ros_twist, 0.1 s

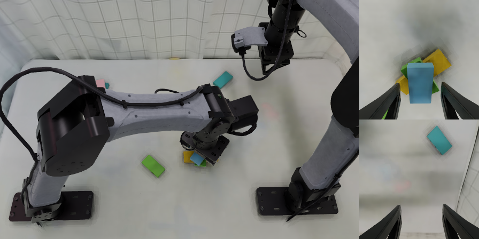R 334 -240 163, -1 -1 -100, 100 0 -1, 55. L 131 -73 50, 1 -1 -100, -62 -79 0, 55. Camera -89 2 716, 43 -2 -90, -2 -100 1

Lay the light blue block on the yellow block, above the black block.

right_twist: {linear: {x: -0.003, y: -0.001, z: 0.000}, angular: {x: 0.00, y: 0.00, z: 0.00}}
right_gripper: {position: 0.055}
left_twist: {linear: {x: -0.001, y: 0.003, z: -0.008}, angular: {x: 0.00, y: 0.00, z: 0.00}}
left_gripper: {position: 0.055}
